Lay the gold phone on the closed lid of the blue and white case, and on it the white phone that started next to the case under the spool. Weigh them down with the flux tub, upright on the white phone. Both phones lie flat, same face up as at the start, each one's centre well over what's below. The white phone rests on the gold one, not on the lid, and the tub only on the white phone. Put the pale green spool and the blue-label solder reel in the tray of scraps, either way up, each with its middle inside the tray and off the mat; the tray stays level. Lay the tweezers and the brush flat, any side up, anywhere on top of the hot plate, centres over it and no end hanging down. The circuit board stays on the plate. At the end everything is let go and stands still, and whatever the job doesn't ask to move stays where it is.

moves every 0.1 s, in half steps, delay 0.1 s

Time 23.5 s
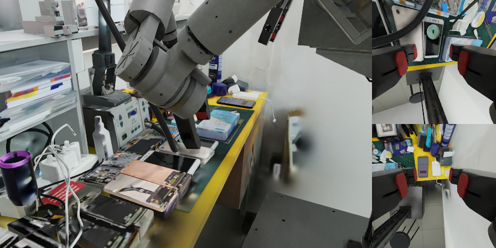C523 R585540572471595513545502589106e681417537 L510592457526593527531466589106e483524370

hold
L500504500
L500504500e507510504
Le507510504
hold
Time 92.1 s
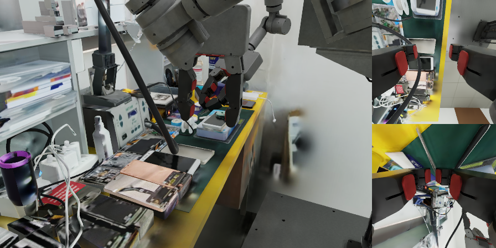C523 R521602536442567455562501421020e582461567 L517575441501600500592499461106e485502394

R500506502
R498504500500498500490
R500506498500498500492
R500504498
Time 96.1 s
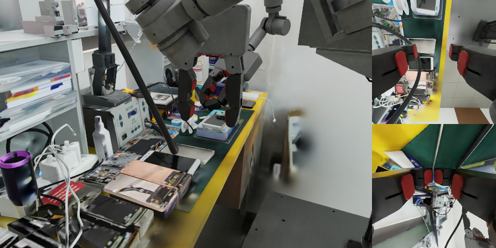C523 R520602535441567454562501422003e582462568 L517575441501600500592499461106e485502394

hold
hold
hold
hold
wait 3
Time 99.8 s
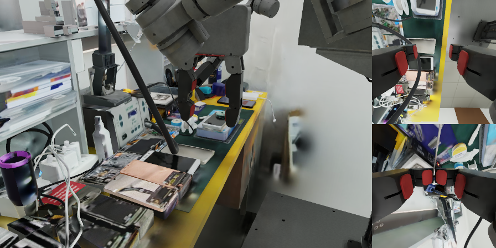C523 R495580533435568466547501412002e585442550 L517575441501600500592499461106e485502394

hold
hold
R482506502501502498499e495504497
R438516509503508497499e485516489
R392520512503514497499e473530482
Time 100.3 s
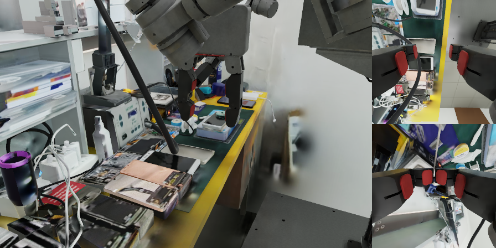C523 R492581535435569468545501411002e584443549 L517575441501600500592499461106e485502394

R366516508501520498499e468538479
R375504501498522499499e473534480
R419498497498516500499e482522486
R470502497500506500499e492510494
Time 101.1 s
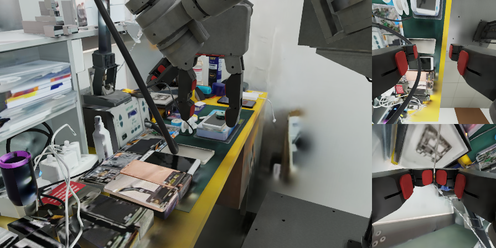C523 R464583536431569478531501405002e578450545 L517575441501600500592499461106e485502394

R500510500
R500518500498502500499
R500522500
R500522500
R500512498500500500529
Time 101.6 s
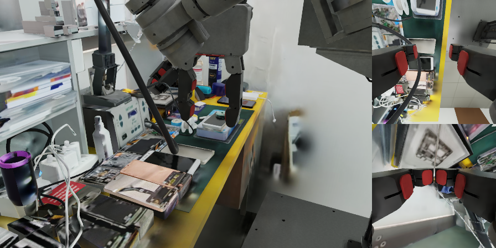C523 R464586536431569479530500405002e577452545 L517575441501600500592499461106e485502394

R500502498500500500529
R502496500500500500524e506494517
R502494500500500500495e507492519
R503484497
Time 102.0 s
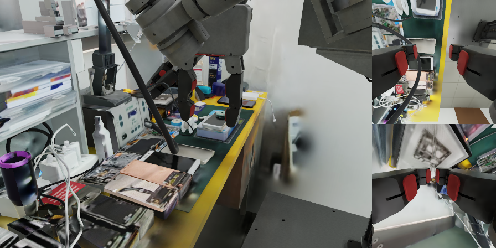C523 R464587535431569478531500405027e577453546 L517575441501600500592499461106e485502394

R508474498500500500505
R511458495500500500507
R513446493
R511452493500500500540
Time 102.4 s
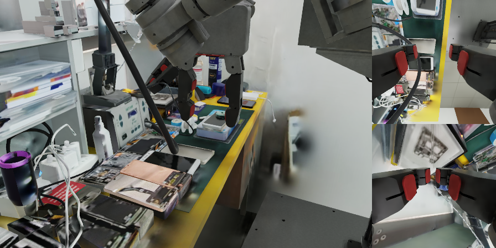C523 R466580534431569478530500405027e580447546 L517575441501600500592499461106e485502394

R509460496500500500540
R505474497500500500540
R504486499500500500540
R502492500500500500520
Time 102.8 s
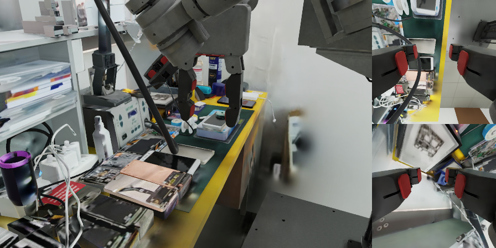C523 R468573533431569478530500405093e584441546 L517575441501600500592499461106e485502394

R500498500500500500507
hold
hold
hold
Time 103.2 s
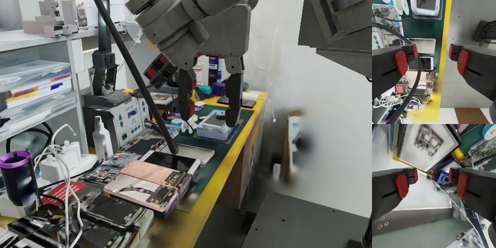C523 R468572533431569478530500405106e584440546 L517575441501600500592499461106e485502394

R500498500502498501500e499500496
R499492502505490505500e498500490
R502486501510480506500e497502488
R516486496514470505500e498502484
R537494491515462503500e496504483
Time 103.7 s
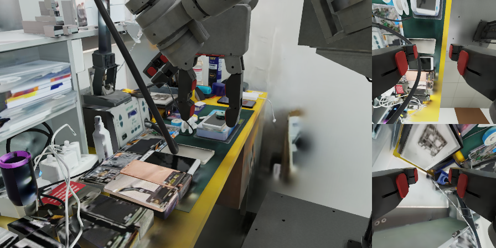C523 R469571534431568475539506408106e584441545 L517575441501600500592499461106e485502394

R567506488513458495500e495504481
R599520491513458487500e497504480
R625528499512460481500e498502482
R638528510510466475500e498502484
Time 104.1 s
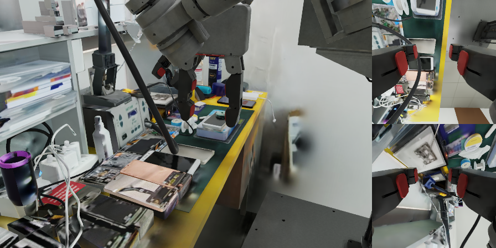C523 R485573533445575463565511425106e583441541 L517575441501600500592499461106e485502394

R635526521509472471500e499502486
R610518521507480476500e498504490
R567508513503490487500e499502494
R526502504e501500498
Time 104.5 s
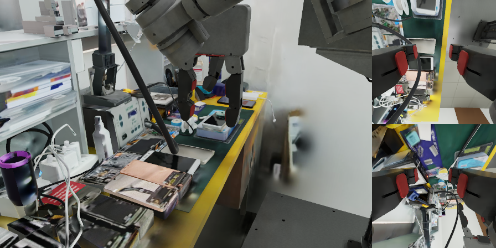C523 R511578537467585460578502438106e583442539 L517575441501600500592499461106e485502394

R504498499
hold
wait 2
R522524490500496498500e501502512
R581574462497484495500e503502538
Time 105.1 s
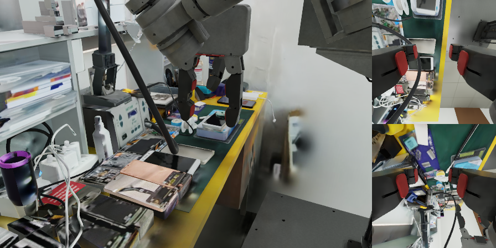C523 R513579536468586460579501439106e583442539 L517575441501600500592499461106e485502394

R626600426496474493500e508502558
R609576431497478495500e507500548
R547530472498490499500e503502522
R507504494
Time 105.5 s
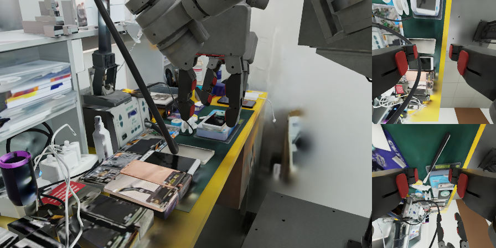C523 R534595523479586453588495452106e584442547 L517575441501600500592499461106e485502394

hold
hold
hold
R498502500500500500460
R498504500502502500460
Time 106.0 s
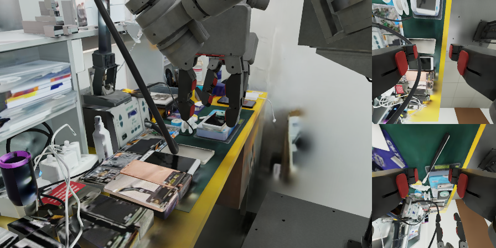C523 R534595524479586453588496452087e584442548 L517575441501600500592499461106e485502394

R500506500502502500460
R500506500500500500460
R500510500500500500492
R502514500500500500487
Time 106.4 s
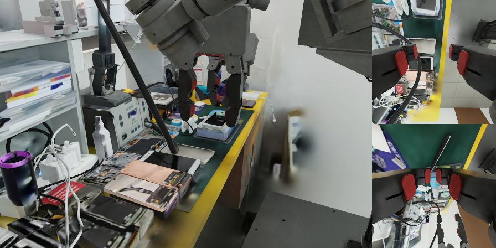C523 R534596524478586454587496451013e584443548 L517575441501600500592499461106e485502394

R500514502
R500516502
R500520500
R500520500
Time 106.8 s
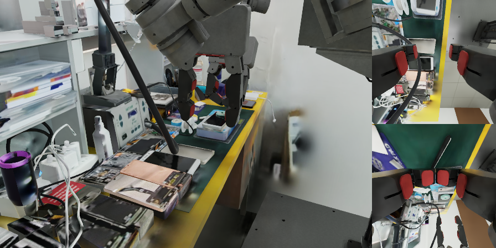C523 R534599524478586454587496451001e582445549 L517575441501600500592499461106e485502394

R500520500
R500522500
R500522500
R500522500
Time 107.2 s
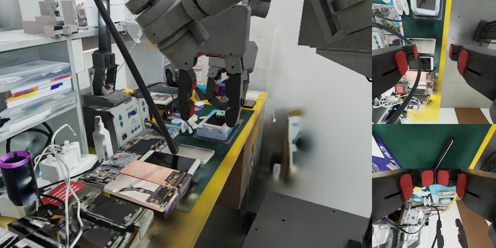C523 R534604524478586454587496452001e581448550 L517575441501600500592499461106e485502394

R500512510
R501504520
R500500525
R502502526
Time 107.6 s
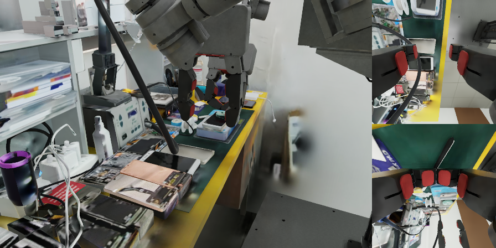C523 R533605526478586453587496451001e580450552 L517575441501600500592499461106e485502394

R502502526
R500500525
R500500525
R502502524
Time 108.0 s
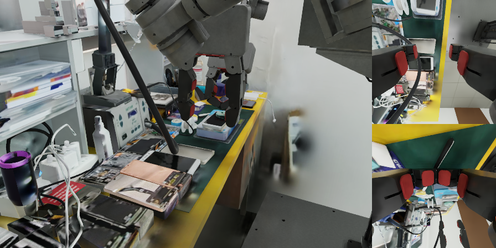C523 R533605531478586453587496451001e581451555 L517575441501600500592499461106e485502394

R502502524
R500500527
R502502526
R502502524
